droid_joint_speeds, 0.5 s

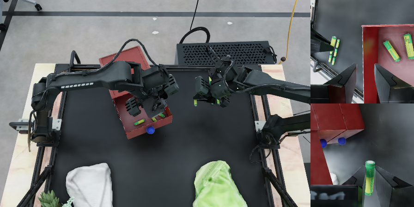R joints -34 69 42 -23 -24 65, 123 -159 156, 1 72 -70, -1 -70 -72, 9. L joints 8 113 115 -64 -2 78, 66 -17 243, 8 -47 -88, -32 82 -47, 21. Camera -309 -5 1037, 42 1 -91, 1 -100 -1

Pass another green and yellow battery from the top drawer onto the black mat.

[-0.04, 0.09, 0.07, -0.26, 0.11, -0.13, 1.00, -0.01, 0.03, 0.04, -0.12, 0.00, -0.13, 0.74]
